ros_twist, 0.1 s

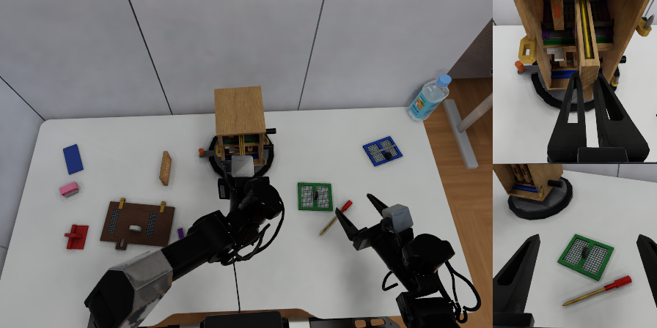R 285 -259 178, 88 39 -26, 38 -92 -10, 83. L 392 -16 185, 92 -2 -39, -2 -100 1, 12. Camera 72 -12 879, 42 -1 -91, -5 -100 -1

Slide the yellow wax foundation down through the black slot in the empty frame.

right_twist: {linear: {x: 0.000, y: 0.000, z: 0.000}, angular: {x: 0.00, y: 0.00, z: 0.00}}
right_gripper: {position: 0.083}
left_twist: {linear: {x: 0.017, y: -0.003, z: 0.006}, angular: {x: 0.00, y: 0.00, z: 0.00}}
left_gripper: {position: 0.000}
